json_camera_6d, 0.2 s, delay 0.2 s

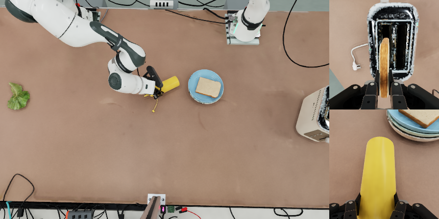R -28 -116 1113, 51 0 86, 47 84 -28, 52. L 841 -49 785, 0 32 95, -90 -42 14, 16. Camera 1051, 0 -32 -95
{"right": {"position": [-0.028, -0.116, 1.113], "rotation": [0.719, -0.548, -0.427, 0.473, 0.836, -0.278], "gripper": 0.052}, "left": {"position": [0.841, -0.049, 0.785], "rotation": [-0.446, 0.849, -0.285, -0.895, -0.422, 0.143], "gripper": 0.016}}

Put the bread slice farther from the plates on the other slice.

{"right": {"position": [-0.030, -0.117, 1.113], "rotation": [0.716, -0.555, -0.424, 0.480, 0.832, -0.277], "gripper": 0.088}, "left": {"position": [0.802, -0.063, 0.781], "rotation": [-0.436, 0.852, -0.290, -0.896, -0.440, 0.054], "gripper": 0.016}}
